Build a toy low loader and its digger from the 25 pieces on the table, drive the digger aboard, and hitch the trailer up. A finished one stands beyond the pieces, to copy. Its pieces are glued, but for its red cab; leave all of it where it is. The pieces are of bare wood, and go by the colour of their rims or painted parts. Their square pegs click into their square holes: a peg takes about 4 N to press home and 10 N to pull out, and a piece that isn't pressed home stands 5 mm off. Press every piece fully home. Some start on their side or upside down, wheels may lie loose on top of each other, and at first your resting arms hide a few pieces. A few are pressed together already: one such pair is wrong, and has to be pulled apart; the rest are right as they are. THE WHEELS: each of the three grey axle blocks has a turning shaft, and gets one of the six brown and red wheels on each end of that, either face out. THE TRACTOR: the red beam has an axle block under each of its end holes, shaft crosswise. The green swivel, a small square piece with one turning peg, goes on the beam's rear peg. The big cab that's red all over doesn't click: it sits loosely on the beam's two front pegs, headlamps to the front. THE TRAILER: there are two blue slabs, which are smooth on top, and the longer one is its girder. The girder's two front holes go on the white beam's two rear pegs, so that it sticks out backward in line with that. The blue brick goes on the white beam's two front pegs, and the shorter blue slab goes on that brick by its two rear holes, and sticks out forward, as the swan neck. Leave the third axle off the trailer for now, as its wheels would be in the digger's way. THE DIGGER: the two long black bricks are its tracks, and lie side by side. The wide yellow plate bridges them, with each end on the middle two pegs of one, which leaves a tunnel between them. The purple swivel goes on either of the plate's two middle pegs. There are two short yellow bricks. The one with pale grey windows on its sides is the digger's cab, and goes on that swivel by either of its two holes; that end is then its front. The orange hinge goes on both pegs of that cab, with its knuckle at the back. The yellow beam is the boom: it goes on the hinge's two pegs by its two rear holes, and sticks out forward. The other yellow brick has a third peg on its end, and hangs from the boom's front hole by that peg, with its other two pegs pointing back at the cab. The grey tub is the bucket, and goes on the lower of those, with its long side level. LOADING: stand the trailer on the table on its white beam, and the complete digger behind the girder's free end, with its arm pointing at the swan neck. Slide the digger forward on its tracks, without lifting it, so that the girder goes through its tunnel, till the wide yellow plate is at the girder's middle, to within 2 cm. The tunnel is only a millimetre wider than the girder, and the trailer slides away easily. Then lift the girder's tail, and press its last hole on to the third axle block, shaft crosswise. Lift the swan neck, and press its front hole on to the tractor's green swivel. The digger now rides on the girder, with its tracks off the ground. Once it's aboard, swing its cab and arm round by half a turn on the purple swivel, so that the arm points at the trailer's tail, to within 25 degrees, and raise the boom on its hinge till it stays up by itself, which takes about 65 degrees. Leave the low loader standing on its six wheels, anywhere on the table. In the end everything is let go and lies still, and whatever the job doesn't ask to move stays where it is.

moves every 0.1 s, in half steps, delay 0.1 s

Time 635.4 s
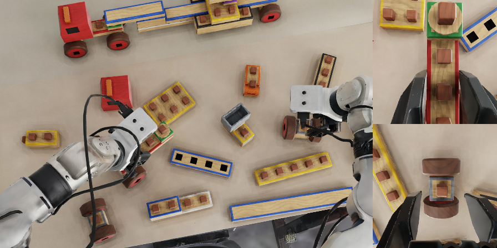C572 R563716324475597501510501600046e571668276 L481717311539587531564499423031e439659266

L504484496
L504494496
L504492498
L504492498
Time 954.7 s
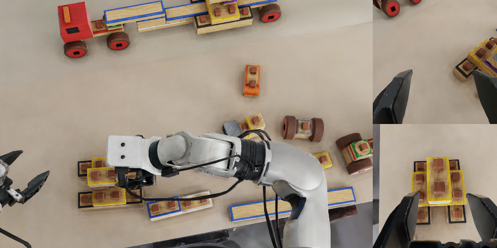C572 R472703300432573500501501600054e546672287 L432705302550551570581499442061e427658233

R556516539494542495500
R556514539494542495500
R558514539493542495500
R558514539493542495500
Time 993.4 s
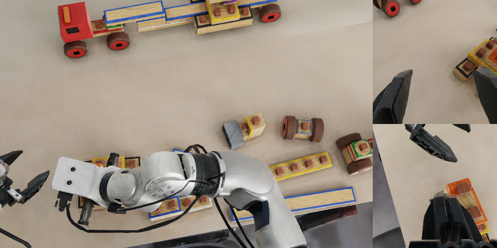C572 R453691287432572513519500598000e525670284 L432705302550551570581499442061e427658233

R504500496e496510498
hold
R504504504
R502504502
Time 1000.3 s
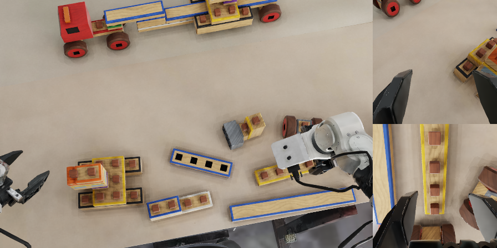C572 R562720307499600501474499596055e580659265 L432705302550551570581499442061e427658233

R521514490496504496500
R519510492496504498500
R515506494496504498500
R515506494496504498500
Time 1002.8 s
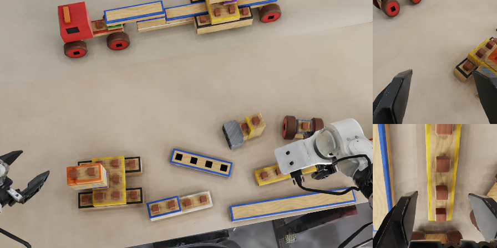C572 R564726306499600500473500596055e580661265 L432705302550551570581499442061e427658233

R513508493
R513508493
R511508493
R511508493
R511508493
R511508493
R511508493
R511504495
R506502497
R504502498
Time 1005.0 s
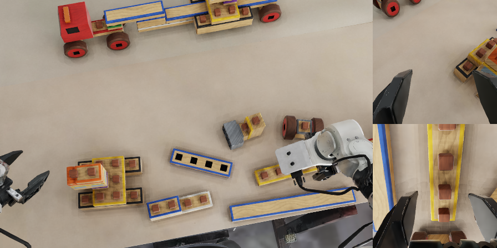C572 R565727305501600499475501597055e580661266 L432705302551551570581499442062e427658233

R498516502
R498512502
R498510502
R496506502502500500460
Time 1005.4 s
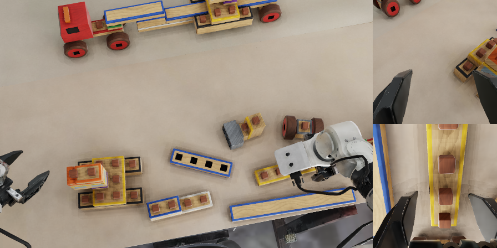C572 R565730305501600499475501597055e579662266 L432705302551551570581499442062e427658233

R498504500502500500460
R498502500500500500460
R498502498500500500470
R498502498500500500470
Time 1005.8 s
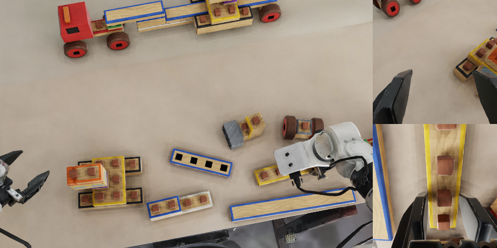C572 R565730306501600500476500597031e579662266 L432705302551551570581499442062e427658233

R496502498500498500470
R498494498
R498486498
R498460500
R496436502
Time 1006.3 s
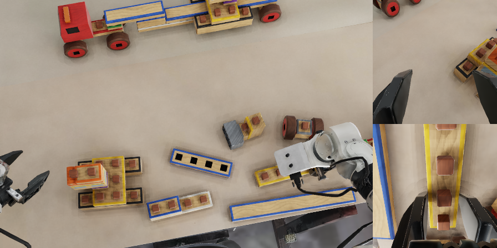C572 R565728305501600499475501597031e580661265 L432705302551551570581499442062e427658233

R494450503
R492476501
R492494501
R492494503
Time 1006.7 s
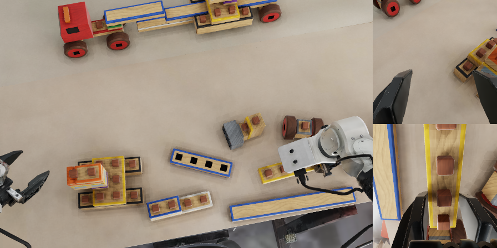C572 R566722305502600500475501597031e580658264 L432705302551551570581499442062e427658233

R492494503
R492496503
R492496503
R494494503
R494494503
R494496503
R494496503
R494494503
R494494503
R492464503
R491436505
R489416505
R492444501
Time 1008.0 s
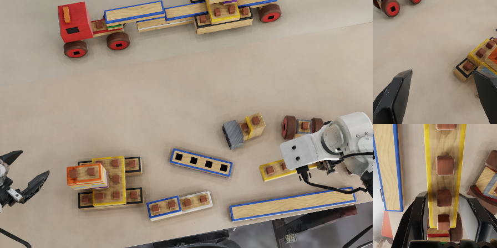C572 R565713306502600500475500597031e580657263 L432705302551551570581499442062e427658233

R483446508
R476438515
R471422523
R458436533
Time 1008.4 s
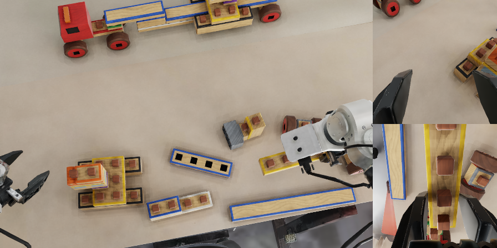C572 R563703308502600500474500597031e579654264 L432705302551551570581499442062e427658233

R445452544500498502490
R438462551500496502490
R442474554
R441484556504500502490e440484550
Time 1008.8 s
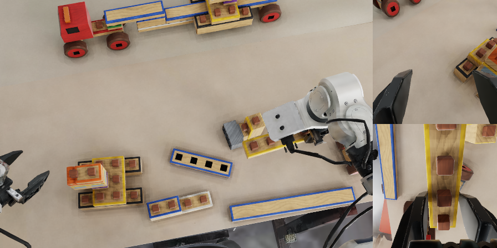C572 R552697315501600498471502596031e572653272 L432705302551551570581499442062e427658233

R441488558504500502490e432486549
R463492538
R464508536
R455510543502498502490
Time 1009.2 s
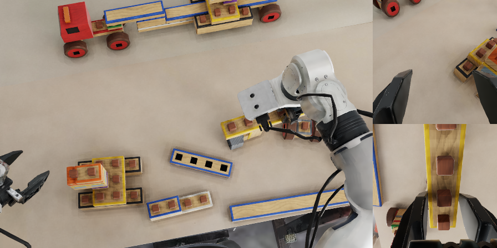C572 R545697323502600499472501596031e561653280 L432705302551551570581499442062e427658233

R444516548
R466506536
R483514524
R490522515
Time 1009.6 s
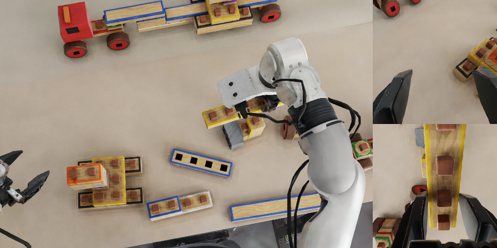C572 R537701330501600499470501596031e552657285 L432705302551551570581499442062e427658233

R489526511
R489520511
R491516509
R493512509e481498504
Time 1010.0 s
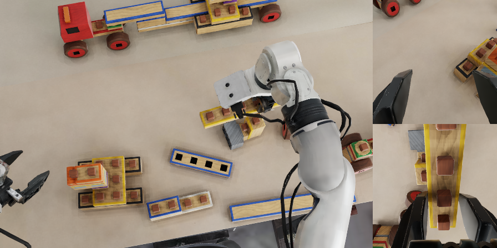C572 R536706331500600499471501596031e550659286 L432705302551551570581499442062e427658233

R493510507e484498502
R491510507
R491508507
R493506507
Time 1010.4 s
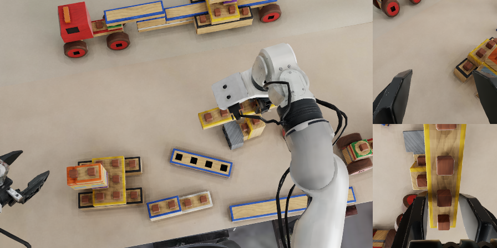C572 R535709331501600499470501595031e548660286 L432705302551551570581499442062e427658233

R495502506
R495498506
R498494504
R498494504
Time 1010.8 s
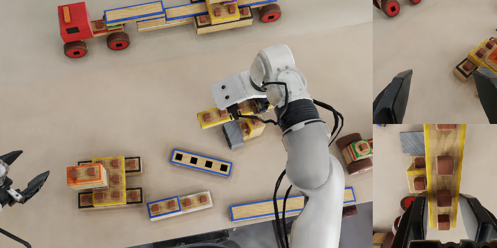C572 R535710332501600499471501596031e547661287 L432705302551551570581499442062e427658233

R496494502
R496494502
R496494502
R498494504
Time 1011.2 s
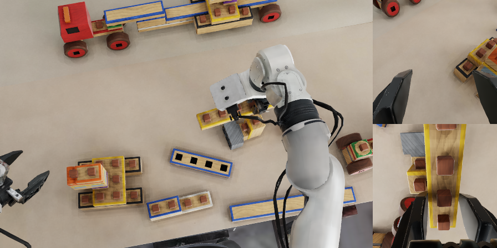C572 R534710331501600499469501595031e547661287 L432705302551551570581499442062e427658233

R500492504
R500492504
R498494504
R498494504
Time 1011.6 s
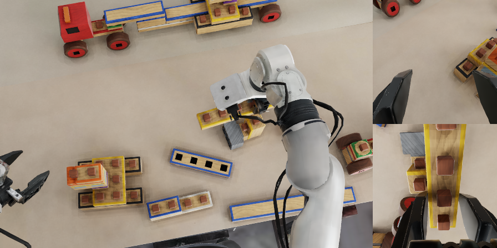C572 R535710332501600499470501595031e547661287 L432705302551551570581499442062e427658233

R498494504
R496494502
R496494502
R487494486502496500490
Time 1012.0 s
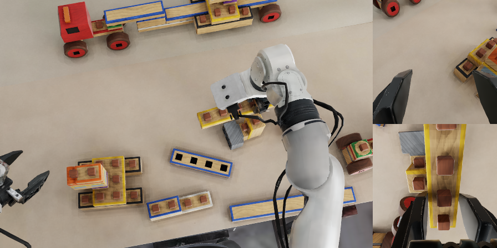C572 R535710332501600499470501595031e548661286 L432705302551551570581499442062e427658233

R483492476
R477492471
R473494475
R478492479
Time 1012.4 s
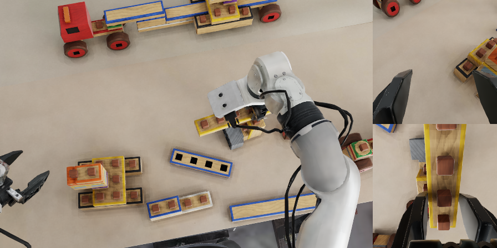C572 R532710327501600499469501595031e552657285 L432705302551551570581499442062e427658233

R484492484
R485492486
R485490488
R485490490504498502490
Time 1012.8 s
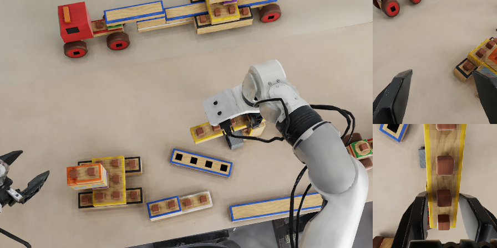C572 R531710324501600499469501595031e554656284 L432705302551551570581499442062e427658233

R487492492
R489496493
R490494497
R492492501
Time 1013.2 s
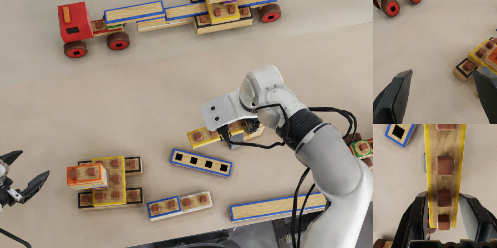C572 R530711322501600499468501595031e555655284 L432705302551551570581499442062e427658233

R494490503
R494488503
R494490503
R495490506
R495490506
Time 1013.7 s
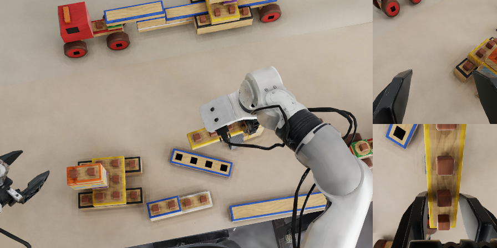C572 R530711322501600500468501595031e555655283 L432705302551551570581499442062e427658233

R495490506
R496490504
R496490504
R496492502
R496494502
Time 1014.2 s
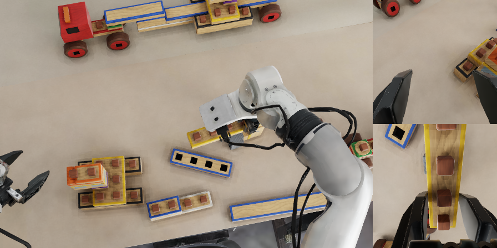C572 R529710323500600500468500595031e555655283 L432705302551551570581499442062e427658233

R496494502
R496494502
R496494504
R496494502
R496494504
R496494502
R496494502
R496494502
R496494504
R493496505504500500490
R495496506
R494496503
R494496501
R494496501
R494496501
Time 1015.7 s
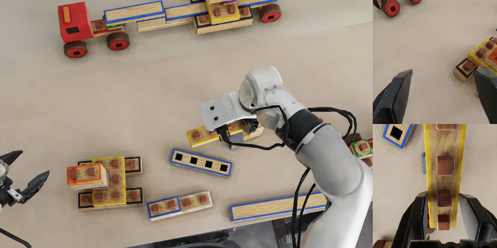C572 R529710323500600501469499595031e555654283 L432705302551551570581499442062e427658233

R494496501
R494496501
R494496501
R496496502
R496496502
R496496502
R496496502
R496496502
R498496500
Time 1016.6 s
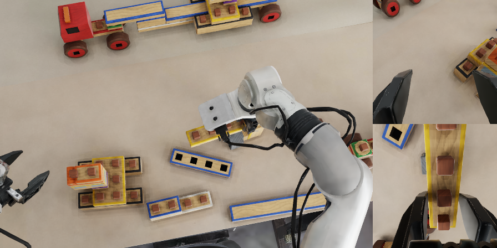C572 R529710323501600501469499595031e555654284 L432705302551551570581499442062e427658233

hold
hold
hold
hold
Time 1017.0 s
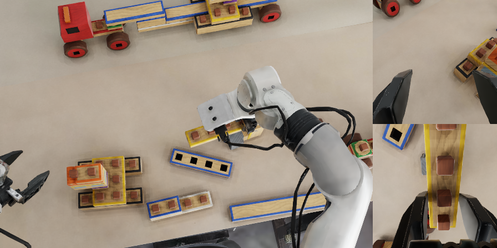C572 R529710323500600502468498595031e555654283 L432705302551551570581499442062e427658233

R502500500
R502502500
R502504500
R504504500
R504504498
R504504498
R502504498
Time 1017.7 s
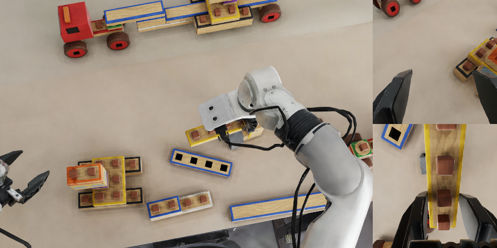C572 R529710323500600502468498595031e555654283 L432705302551551570581499442062e427658233

R502504498
R502504498
R502504498
R502504498
R502504498
R502504500
hold
R502502500
R502504498
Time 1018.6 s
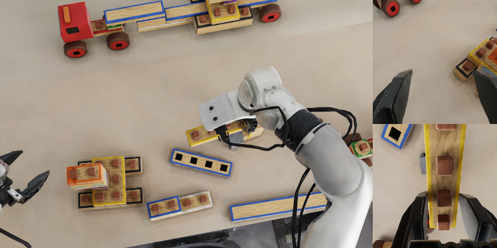C572 R529710323500600502469498595031e555654283 L432705302551551570581499442062e427658233

R502504498
R502504498
R502506498
R502506496
R502506496
R502506496
R502504498
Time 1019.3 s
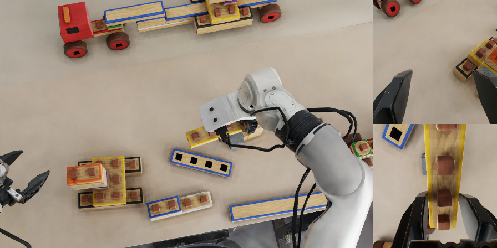C572 R529711323500600502468498595031e555654283 L432705302551551570581499442062e427658233

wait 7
R502502500
R502504502
R500504502
hold
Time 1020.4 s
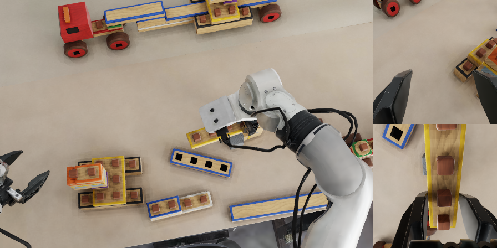C572 R530712323500600502469499595031e556655283 L432705302551551570581499442062e427658233

hold
hold
hold
hold
hold
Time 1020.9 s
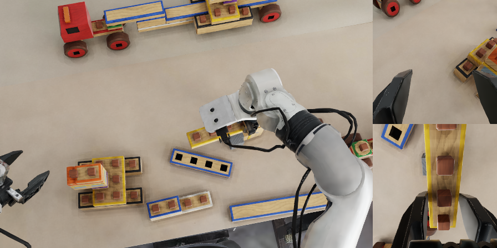C572 R529712323500600502469499595031e555655283 L432705302551551570581499442062e427658233

R500502500
R498504500498500500490
R498508498
R500510498
R500510496498500500490
R501510494
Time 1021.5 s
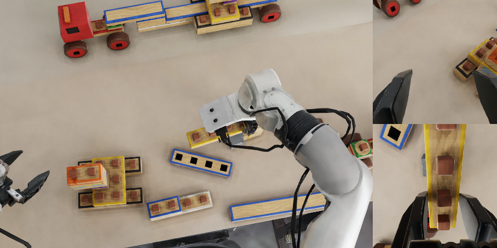C572 R529713323500600501469499595031e555656284 L432705302551551570581499442062e427658233

R501514494496498500490
R501516492
R501514492
R501510492
